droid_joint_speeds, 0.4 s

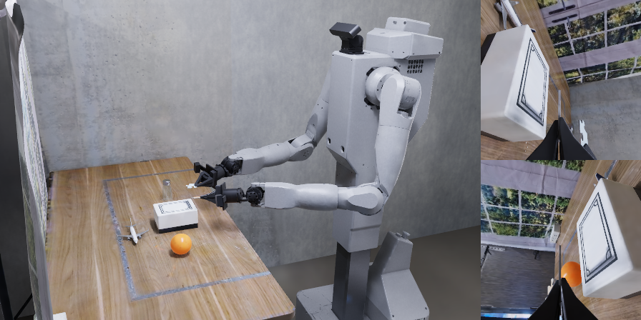R joints -15 -17 22 83 -98 -13 -5, 734 -79 147, 85 50 -13, 1 -26 -97, 1. L joints 17 14 -29 -81 97 3 -6, 733 26 136, 89 -44 -12, 0 -25 97, 1. Torso joints -170. Base. Camera 1098 1688 914, -28 -90 -34, -95 30 0

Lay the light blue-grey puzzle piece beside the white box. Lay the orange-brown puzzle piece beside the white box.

[-0.01, 0.00, -0.10, 0.07, -0.15, 0.02, -0.59, 1.00, 0.00, -0.02, 0.09, -0.09, 0.11, -0.04, -0.58, 1.00, 0.000, 0.000, 0.000, 0.000]
